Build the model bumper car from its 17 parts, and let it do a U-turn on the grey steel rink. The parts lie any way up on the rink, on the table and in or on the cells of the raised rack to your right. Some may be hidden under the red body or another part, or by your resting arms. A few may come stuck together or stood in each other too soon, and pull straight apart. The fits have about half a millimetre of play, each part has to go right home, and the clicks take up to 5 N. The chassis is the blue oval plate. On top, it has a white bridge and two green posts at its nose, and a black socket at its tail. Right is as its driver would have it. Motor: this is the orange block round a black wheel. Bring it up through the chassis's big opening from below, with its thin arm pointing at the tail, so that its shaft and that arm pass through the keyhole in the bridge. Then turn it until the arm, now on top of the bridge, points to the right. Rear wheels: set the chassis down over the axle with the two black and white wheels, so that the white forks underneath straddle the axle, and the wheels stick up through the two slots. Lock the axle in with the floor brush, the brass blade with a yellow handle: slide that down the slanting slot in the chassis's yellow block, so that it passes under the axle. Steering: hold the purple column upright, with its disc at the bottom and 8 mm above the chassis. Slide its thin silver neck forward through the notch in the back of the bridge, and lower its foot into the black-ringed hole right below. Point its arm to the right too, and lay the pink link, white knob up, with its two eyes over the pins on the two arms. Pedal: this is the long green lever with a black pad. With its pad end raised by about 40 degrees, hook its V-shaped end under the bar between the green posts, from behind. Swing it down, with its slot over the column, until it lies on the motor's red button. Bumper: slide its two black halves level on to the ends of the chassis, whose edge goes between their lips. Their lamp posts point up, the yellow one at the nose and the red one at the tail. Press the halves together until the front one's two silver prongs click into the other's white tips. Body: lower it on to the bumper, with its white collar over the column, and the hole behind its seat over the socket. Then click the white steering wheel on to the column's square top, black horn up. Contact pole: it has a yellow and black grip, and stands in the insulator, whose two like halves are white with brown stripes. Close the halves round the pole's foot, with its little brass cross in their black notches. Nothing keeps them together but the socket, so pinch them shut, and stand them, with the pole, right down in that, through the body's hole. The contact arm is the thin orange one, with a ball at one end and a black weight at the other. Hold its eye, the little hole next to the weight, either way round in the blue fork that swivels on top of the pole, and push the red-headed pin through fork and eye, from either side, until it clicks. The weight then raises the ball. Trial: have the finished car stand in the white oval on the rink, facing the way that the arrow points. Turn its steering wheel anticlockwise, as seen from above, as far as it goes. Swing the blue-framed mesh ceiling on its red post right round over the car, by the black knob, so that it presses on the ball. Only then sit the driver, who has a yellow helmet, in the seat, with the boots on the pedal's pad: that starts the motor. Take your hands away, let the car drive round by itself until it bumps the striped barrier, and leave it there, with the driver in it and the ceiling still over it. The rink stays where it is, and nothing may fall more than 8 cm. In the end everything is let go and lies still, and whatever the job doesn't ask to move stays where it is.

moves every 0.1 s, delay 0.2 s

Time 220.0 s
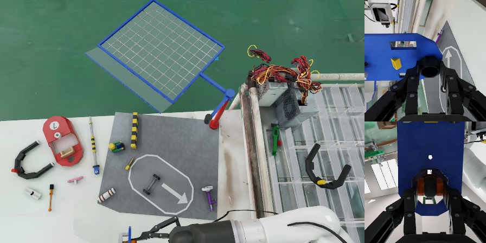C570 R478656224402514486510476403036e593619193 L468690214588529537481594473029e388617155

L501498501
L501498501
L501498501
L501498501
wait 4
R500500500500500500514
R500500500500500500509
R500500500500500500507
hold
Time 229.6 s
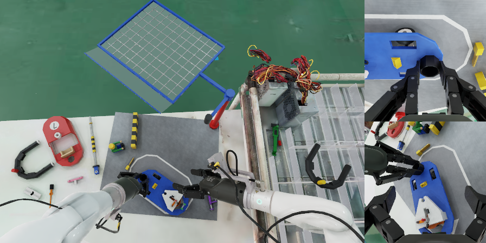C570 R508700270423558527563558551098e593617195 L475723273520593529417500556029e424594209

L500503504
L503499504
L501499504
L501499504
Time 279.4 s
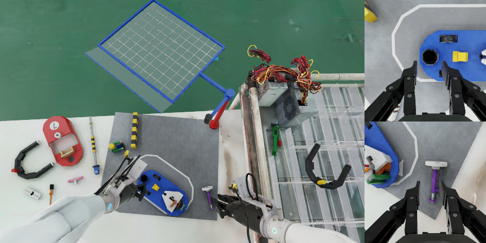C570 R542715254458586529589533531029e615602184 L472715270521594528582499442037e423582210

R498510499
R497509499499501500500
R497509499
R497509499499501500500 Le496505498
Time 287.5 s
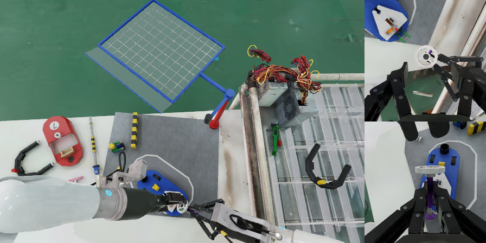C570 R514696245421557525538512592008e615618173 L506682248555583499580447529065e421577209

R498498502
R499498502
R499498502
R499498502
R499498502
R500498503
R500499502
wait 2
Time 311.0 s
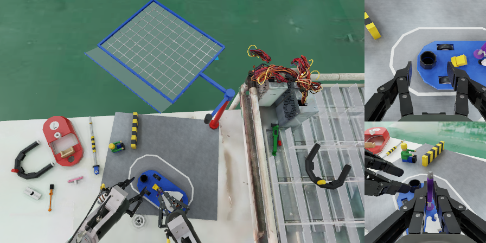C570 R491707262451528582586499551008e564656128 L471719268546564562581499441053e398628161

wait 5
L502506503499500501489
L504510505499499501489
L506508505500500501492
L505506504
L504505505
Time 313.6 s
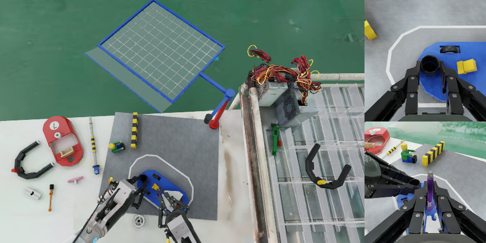C570 R491707262451528582586499551008e564656128 L474725272544565562582500442029e404631166

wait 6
R501506500500502501493
R501510500
R500509500499503503493
R500506500499503503493
R500506500499503503493
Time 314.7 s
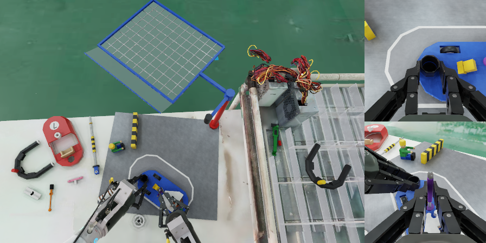C570 R491710262452528583586497550008e564656129 L475725272544565562581500442029e404631166

R500507500499502502493
R500505500499502503493
R502503498
R504502496
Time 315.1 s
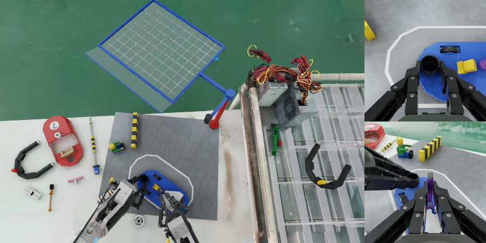C570 R491712262454527585588499548008e564656130 L475725272544565562581500442029e404631166

R503501497
R501502497
hold
R500501498
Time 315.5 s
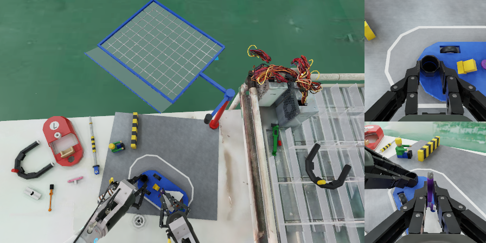C570 R492712261454527585588500547008e565656131 L475725272544565562581500442029e404631166

R500502498
R500502499
R500502499
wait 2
R502501498
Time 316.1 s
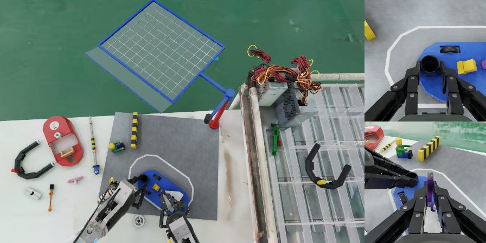C570 R492712261454527585588500547008e565656130 L475725272544565562581500442029e404631165

R503501497
R504501496500499499493
R504501496
R504502496
R503502495
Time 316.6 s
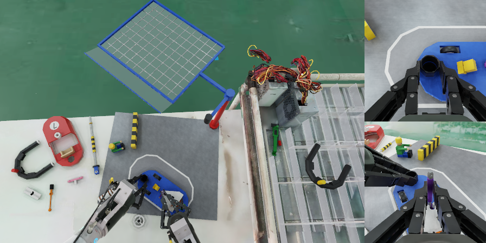C570 R494712260454527585588500548008e566656130 L475725272544565562581500442029e404631165

R504500496
R504500497501500499493
R503502498
R502504499
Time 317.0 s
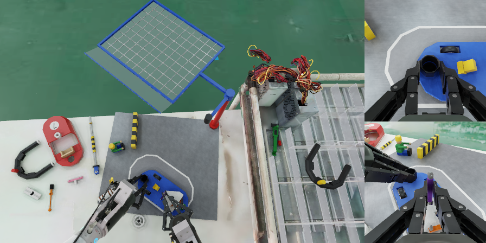C570 R495713259454527584588499548008e567656129 L475725272544565562581500442029e404631165

R500504500
R500505500
R500506500e504500505
R500506500e504500506
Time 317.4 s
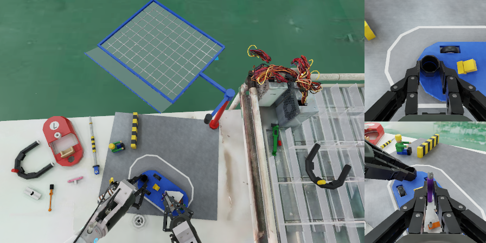C570 R495714259454526585588499548008e567656129 L475725272544565562581500442029e404631165

R501505500
R500503499
R501503499
R501503499
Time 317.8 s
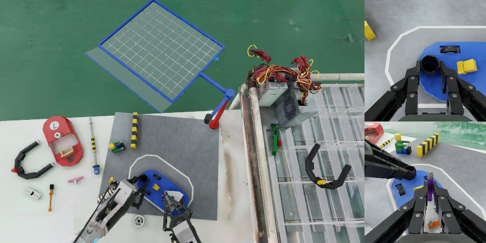C570 R495714259454526585588499548008e568656131 L475725272544565562581500442029e404631165

R501503499
R501503499
R500503499
R500503499
R500503499
R500503500
R500502500
R500503499
R501503499
R501503499499500500514 L500499500500500500514
R500503499499500500512 L500499500500500500510
R500502499499500500509 L500500500500500500508
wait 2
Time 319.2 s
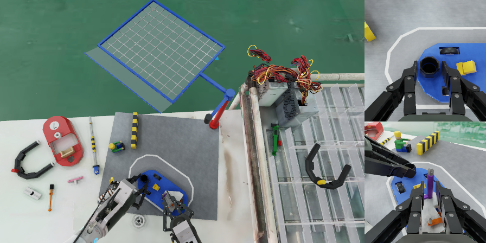C570 R495716259454527584588499548018e568656131 L475725272544565562581500442037e404631165

hold
hold
R504498494 L496496495
R507496489 L493491491
R512495481 L488485485500502499500
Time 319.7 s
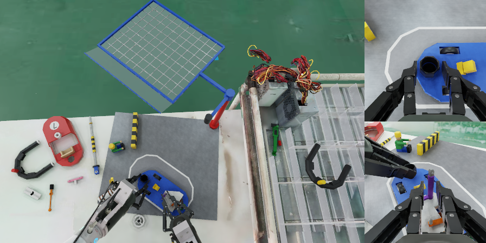C570 R495715258454527584588500548018e569655129 L475724272545565562581499442037e402630165

R516493476 L485482482500503497500
R506486494500499500510 L476488489496497497500
R495480515500497501510 L470495498492492497500e488485498
R489472527501496502507 L472499499491494499500
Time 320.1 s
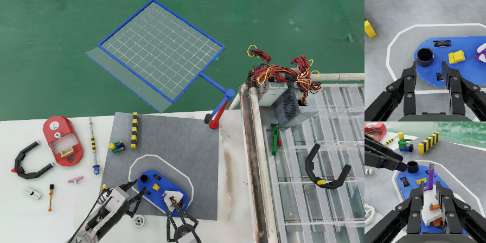C570 R499712250453528584587500549021e574654125 L469719266547565560581495442037e396623164

R489474525501495502518 L473500499490493499500
R488475524500495502517 L471500500491492500500
R489475525500495502511 L473501499491492501500
R490473523499492502514 L469500499490490502500
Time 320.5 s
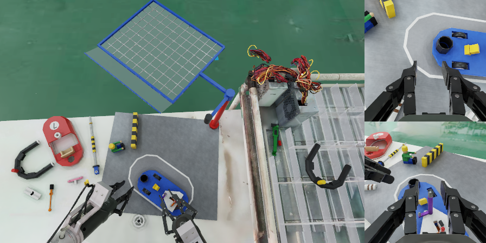C570 R494701261447526581584503554041e581653135 L458719265542572555587486452037e392618165

R492473521498488503512 L465498500489489502500
R501476512495486501516 L463499499489488504500
R507483501493486499510 L463500499489486504500
R511489490491486498513 L465500499490487505500
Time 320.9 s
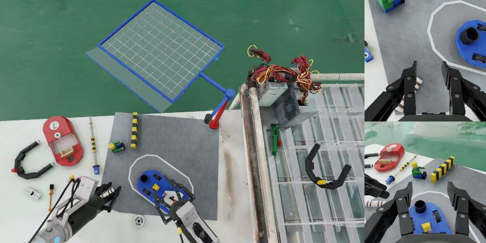C570 R490691268434527570574511566057e595643155 L445720265531581549594481471037e391614169

R513491485491486498509 L467499500491486505500
R516493482491486496515 L466499500492485506495e507501513
R516495479490487494511 L466500499494485506495e508503512
R515496477490489492516 L466500499495484506500
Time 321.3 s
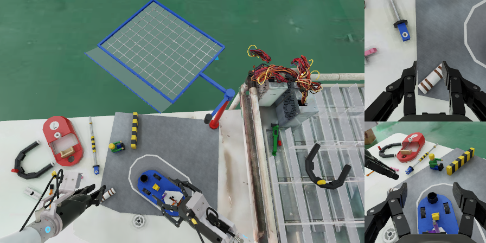C570 R494688260422538551560522576072e610618177 L431720264515589542599486494037e393611174

R514497476490490491511 L465500499496484507500
R513499477489491490515 L465500499496484506500
R512499479489491489510 L464501498495484506500
R509498482490493488511 L473507501496489504500
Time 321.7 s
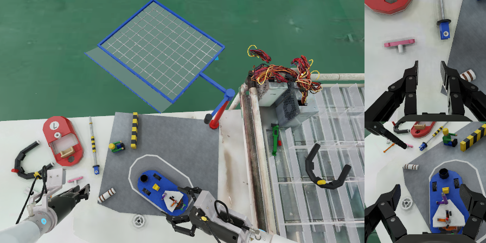C570 R501689251422554532554530579090e610592191 L417720263498593538598494519033e396612179

R508498487491494486506 L486512505498495502500
R505498497492496485500 L494510503
R503497507493498483500 L499503502
R501499514496499487500
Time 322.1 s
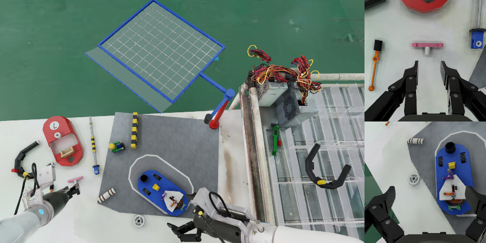C570 R505689245432572517555534576100e597571202 L409723264491594533595499530033e400612183

R498500514499498492500e470488509
R500504510499500495500e484499505
R498503508500498496500
R498502506499499496500
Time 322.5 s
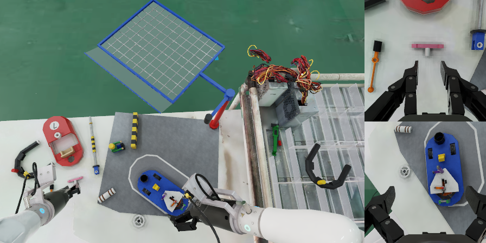C570 R506689252443581515561529574100e582561207 L409723264491594533595499530033e400613183

R500503505499499496500
R499502504499499497500e496503502
R500501506499500497500e499505501
R500502505
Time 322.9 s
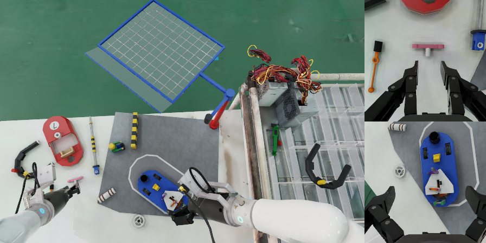C570 R505690254447584513563528573100e577561209 L409723264491594533595499530033e400613183

R499501503
R498500499
R498500498
R498500498
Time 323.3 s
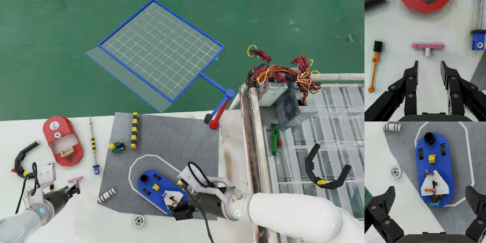C570 R506691256448585513563527573100e577562209 L409723264491594534595499530033e400613183

R498500498
R498499499
R499499500
hold
R499500499
